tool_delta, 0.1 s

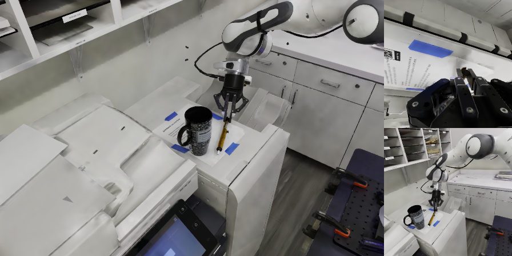R 120 716 856, -17 78 -61, 96 0 -27, 16. Camera 744, -1 66 75, 100 2 0

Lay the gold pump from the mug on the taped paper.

R502497507498497498484
